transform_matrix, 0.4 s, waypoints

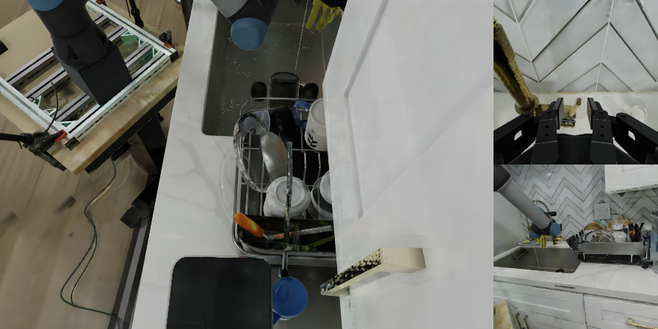R 633 488 393, 64 51 -57, 62 -79 0, 30. Camera 866 -243 951, -30 34 -89, 75 66 -1
matrix: 0.453 0.616 0.645 0.633 0.351 -0.788 0.505 0.488 0.819 -0.003 -0.574 0.393; gripper: 0.030

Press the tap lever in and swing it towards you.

matrix: 0.453 0.615 0.645 0.642 0.349 -0.788 0.507 0.496 0.820 -0.004 -0.572 0.384
